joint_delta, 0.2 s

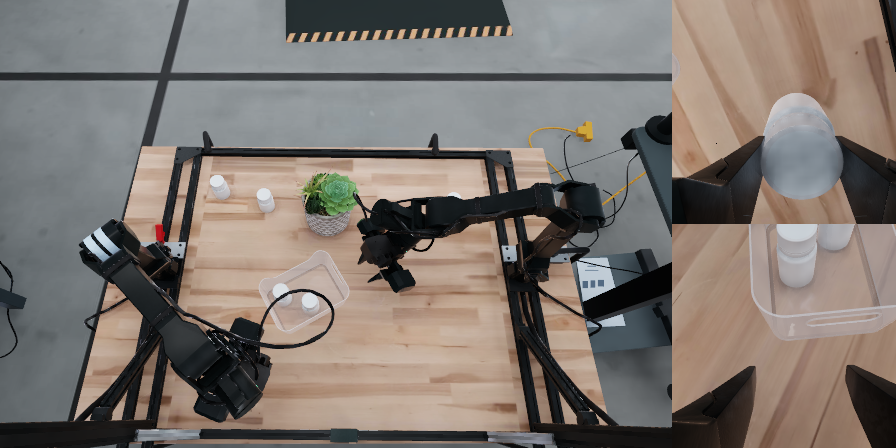R joints -4 97 62 -23 -21 -23, -28 -54 114, -31 55 -77, 90 43 -5, 47. L joints -44 105 88 -70 0 -26, -257 219 132, -2 -8 -100, -94 34 -1, 36. Camera -339 25 1046, 42 -1 -91, 1 -100 1

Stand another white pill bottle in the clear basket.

R497468469501520520499 L512495504492500510489
